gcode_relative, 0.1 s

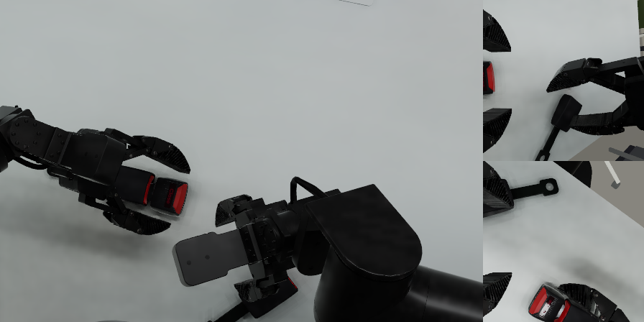R 174 23 72, -16 30 -94, 87 49 1, 79. L 232 122 72, -9 -73 -67, -99 13 0, 71. Camera 160 9 970, 15 3 -99, 21 -98 0

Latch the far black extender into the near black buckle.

T1 G91 G1 X-2.2 Y-3.7 Z-0.8 A-0.6 B-0.1 C0.9 S79.6
T2 G91 G1 X-1.0 Y-3.1 Z-0.4 A-0.4 B0.0 C0.1 S71.6
